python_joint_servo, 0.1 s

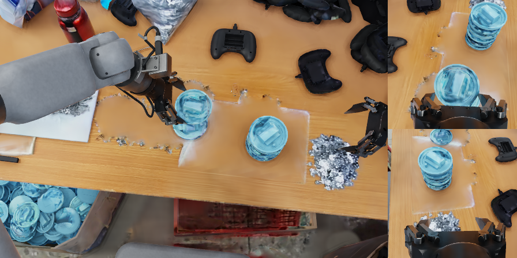R joints 74 22 -117 86 47 -6 -69, 472 -338 126, 9 46 -88, 99 -14 3, 87. L joints 117 65 -65 -91 -87 14 36, 510 29 78, 5 -48 -88, -99 -12 1, 82. Camera 113 -35 1142, 31 3 -95, 11 -99 0
right.servo_j([1.288, 0.385, -2.046, 1.496, 0.824, -0.110, -1.202])
right.gripper.move(0.087)
left.servo_j([2.047, 1.132, -1.135, -1.594, -1.521, 0.246, 0.627])
left.gripper.move(0.082)

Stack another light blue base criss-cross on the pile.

right.servo_j([1.287, 0.385, -2.045, 1.496, 0.824, -0.109, -1.202])
right.gripper.move(0.088)
left.servo_j([2.062, 1.180, -1.186, -1.538, -1.478, 0.224, 0.716])
left.gripper.move(0.075)
